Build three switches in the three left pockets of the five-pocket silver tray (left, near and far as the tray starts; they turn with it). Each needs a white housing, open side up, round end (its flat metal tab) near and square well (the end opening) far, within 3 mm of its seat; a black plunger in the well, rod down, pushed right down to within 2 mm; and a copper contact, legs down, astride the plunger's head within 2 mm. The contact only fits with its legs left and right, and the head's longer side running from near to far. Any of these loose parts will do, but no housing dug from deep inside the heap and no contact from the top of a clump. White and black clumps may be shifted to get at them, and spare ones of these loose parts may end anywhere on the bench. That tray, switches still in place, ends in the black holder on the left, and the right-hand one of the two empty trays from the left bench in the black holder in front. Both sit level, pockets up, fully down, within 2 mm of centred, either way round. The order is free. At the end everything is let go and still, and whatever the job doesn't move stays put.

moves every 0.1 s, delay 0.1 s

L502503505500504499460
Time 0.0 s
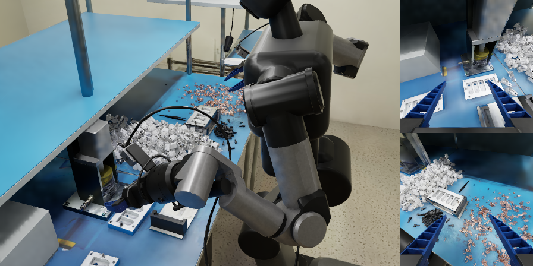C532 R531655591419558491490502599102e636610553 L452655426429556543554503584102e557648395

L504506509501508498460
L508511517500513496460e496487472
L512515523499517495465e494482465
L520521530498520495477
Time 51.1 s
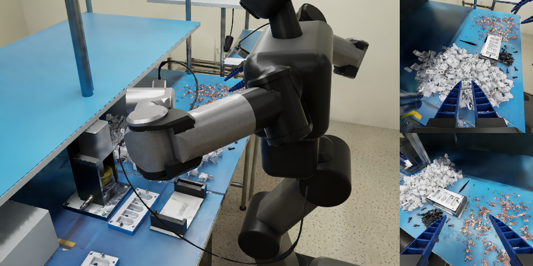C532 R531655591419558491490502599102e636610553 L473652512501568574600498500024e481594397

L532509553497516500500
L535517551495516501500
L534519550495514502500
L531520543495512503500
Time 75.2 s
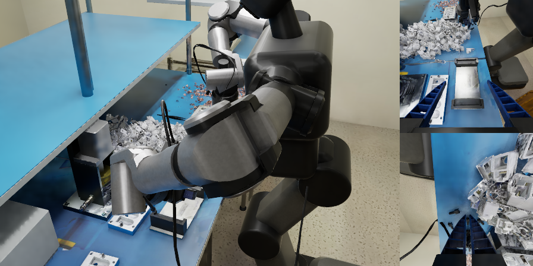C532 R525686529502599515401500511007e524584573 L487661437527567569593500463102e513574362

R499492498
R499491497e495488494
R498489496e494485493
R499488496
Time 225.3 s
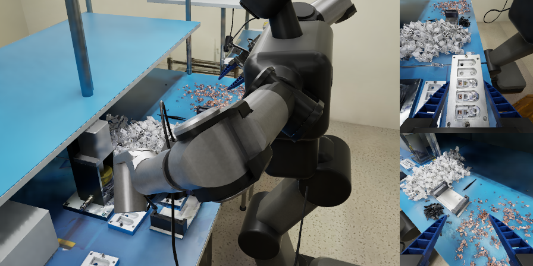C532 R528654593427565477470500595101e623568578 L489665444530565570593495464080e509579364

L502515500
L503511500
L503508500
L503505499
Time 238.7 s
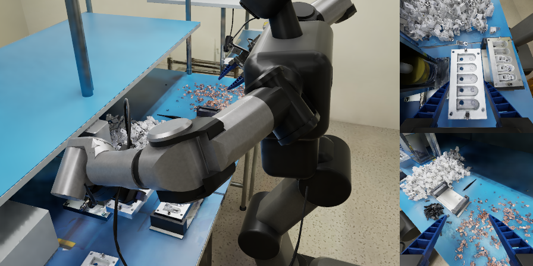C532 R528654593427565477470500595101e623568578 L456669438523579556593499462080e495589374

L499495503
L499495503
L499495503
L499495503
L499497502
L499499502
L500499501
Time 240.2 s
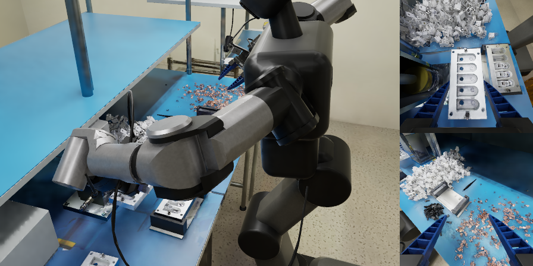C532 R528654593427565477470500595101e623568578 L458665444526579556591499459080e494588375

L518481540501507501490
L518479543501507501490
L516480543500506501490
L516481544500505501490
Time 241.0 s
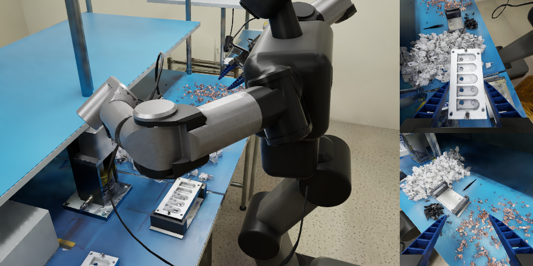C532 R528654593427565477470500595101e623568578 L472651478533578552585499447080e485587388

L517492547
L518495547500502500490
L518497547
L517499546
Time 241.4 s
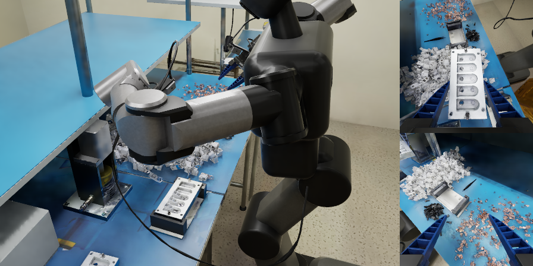C532 R528654593427565477470500595101e623568578 L480648497535578552584499445080e479587400

L517501546
L518503546500499501490
L518503547
L518504546500498501490
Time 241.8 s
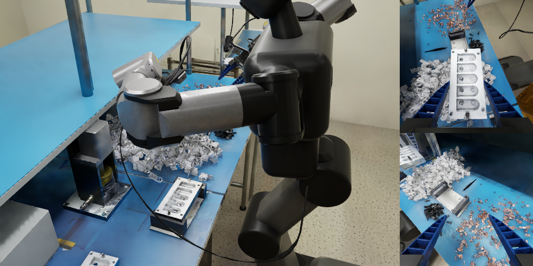C532 R528654593427565477470500595101e623568578 L487648516534578552584499446080e476588416

L518506546500497501490
L519509545500497501490
L518510545501496501490
L518512544501495500490
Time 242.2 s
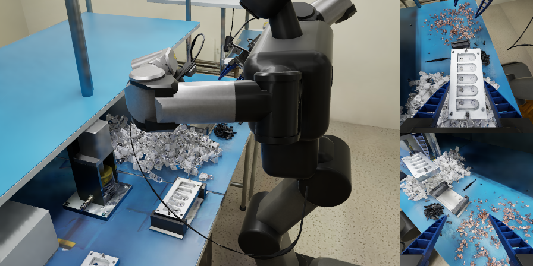C532 R528654593427565477470500595101e623568578 L494651535531579553587499451080e476589433

L519513544500494499490
L518513540500494498490
L515511535501494497490
L511509527501494497490
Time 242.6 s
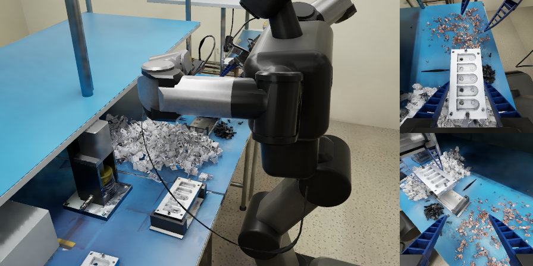C532 R528654593427565477470500595101e623568578 L502656552528578556591497459080e480591447

L509507522501494497490
L505514512501497498490
L501521504
L499524500
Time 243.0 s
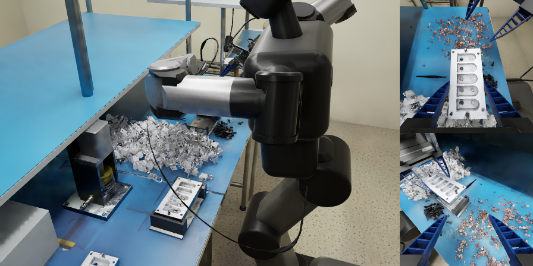C532 R528654593427565477470500595101e623568578 L505661559528576559593493465080e483594454

L500521501
L500517501
L500515501
L500511501
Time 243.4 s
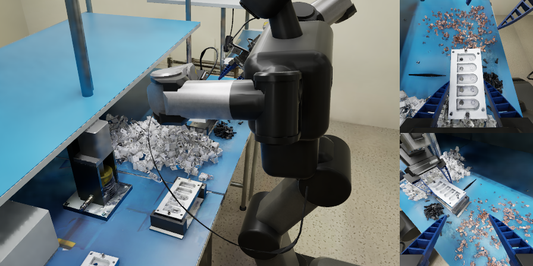C532 R528654593427565477470500595101e623568578 L505669559528576559593493465080e484599454

L501509500
L500506501
L500504501
L500502501
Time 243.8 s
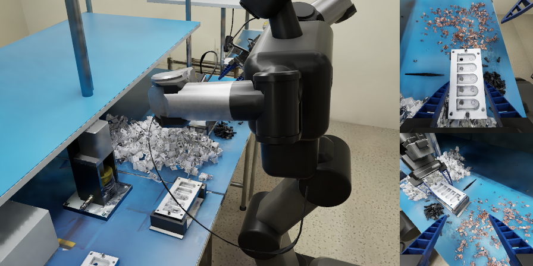C532 R528654593427565477470500595101e623568578 L505671559528576559593493465080e484601454

hold
hold
hold
hold
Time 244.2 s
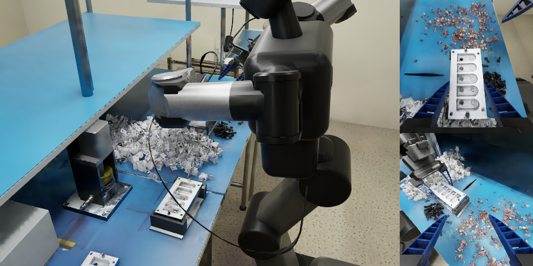C532 R528654593427565477470500595101e623568578 L505672559528576559593493465080e485601454

hold
L500502500
L499504501
L499504500
L500504500
L500502499
L500501498
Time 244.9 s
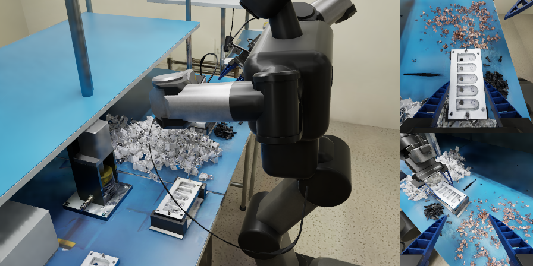C532 R528654593427565477470500595101e623568578 L505674559527576559593493465080e485602455

L499500498
L499500498499500501490
L500501499498500501490
L500501500497500501490
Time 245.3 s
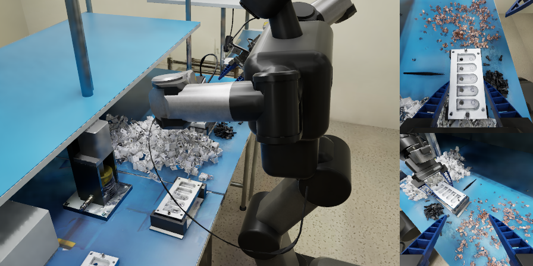C532 R528654593427565477470500595101e623568578 L504674558527577558593494465080e485602455

hold
L500500500498500501490
L499500500
L499499501
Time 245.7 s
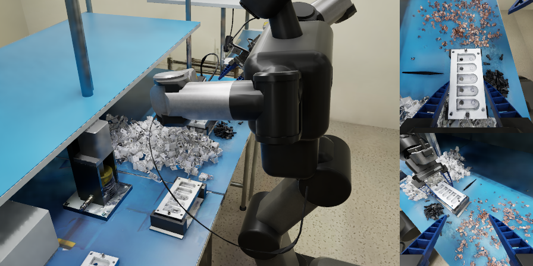C532 R528654593427565477470500595101e623568578 L504674558526579556594494465080e485601456

L498499501
L498499502501500500490
L499499501502500502490
L499500501502500503490
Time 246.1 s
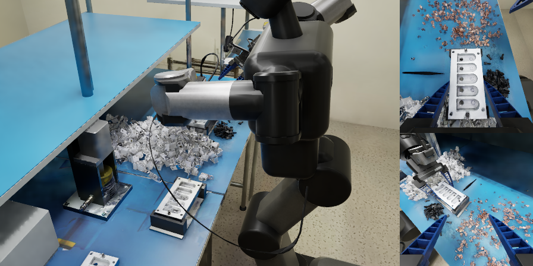C532 R528654593427565477470500595101e623568578 L504675559526579556594494465080e486601457

L499501500501500504490
L499501500501500504490e498491501
L499502500
L500503499
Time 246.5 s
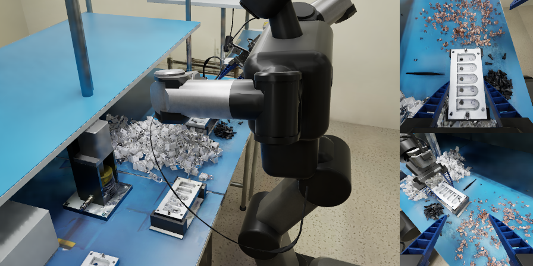C532 R528654593427565477470500595101e623568578 L504675559522579558594499465080e485600456

L500503500
L500504500
hold
hold
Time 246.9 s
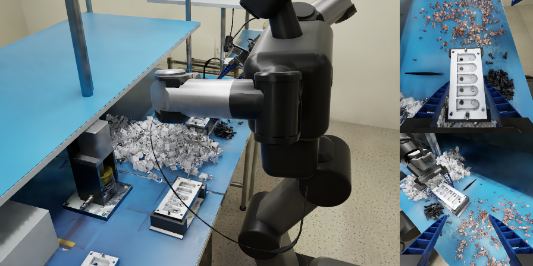C532 R528654593427565477470500595101e623568578 L504676559522579558594500465080e485600457

hold
hold
L500500500500500500518
L500500500500500500518
L500500499500500500515
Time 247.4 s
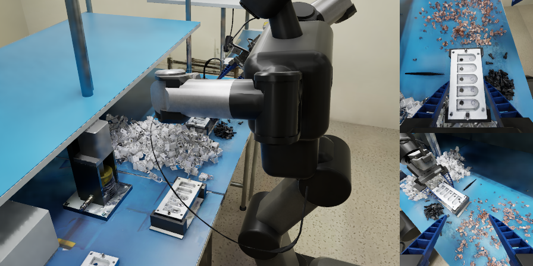C532 R528654593427565477470500595101e623568578 L504676559522579558594500465088e485600457

hold
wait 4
L500500499
L500498499
L500497500
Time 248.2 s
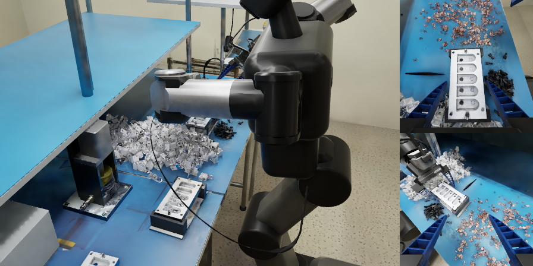C532 R528654593427565477470500595101e623568578 L504676559522578558594500465096e485599456

L499493500
L500491500
L500488501
L500487501
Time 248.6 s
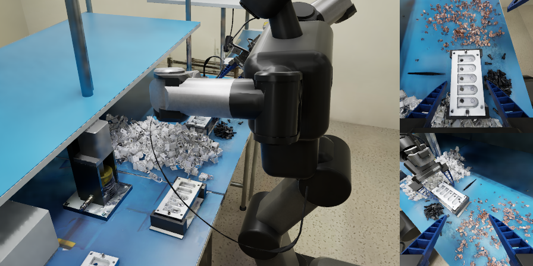C532 R528654593427565477470500595101e623568578 L504674559522579558594500465096e485598456

L499481501
L500477500
L499470497
L497467493
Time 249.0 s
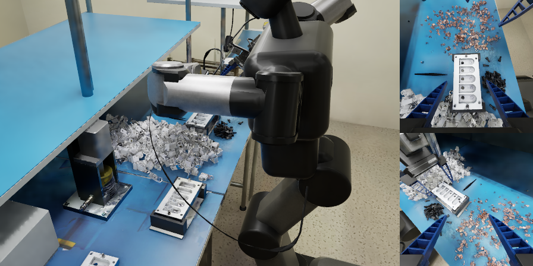C532 R528654593427565477470500595101e623568578 L504664558522579558594500465096e483592454

L496470493
L497475494
L499484497
L499490499
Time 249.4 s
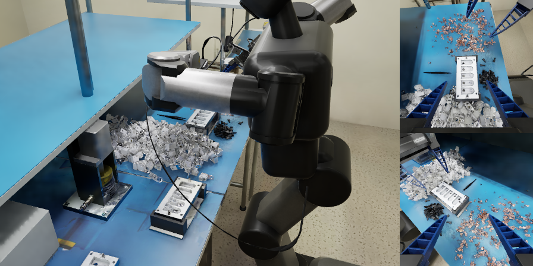C532 R528654593427565477470500595101e623568578 L503655556522579558594500465096e481587451

L500496499
L500498500
hold
hold
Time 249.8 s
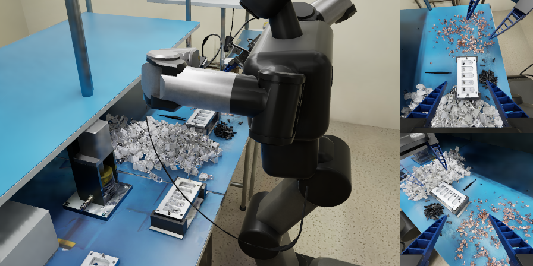C532 R528654593427565477470500595101e623568578 L503654555522579558594500465096e481586451

hold
hold
hold
hold
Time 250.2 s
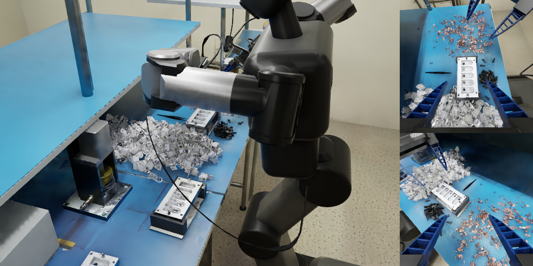C532 R528654593427565477470500595101e623568578 L503654555522579558594500465096e481586451

hold
hold
hold
hold
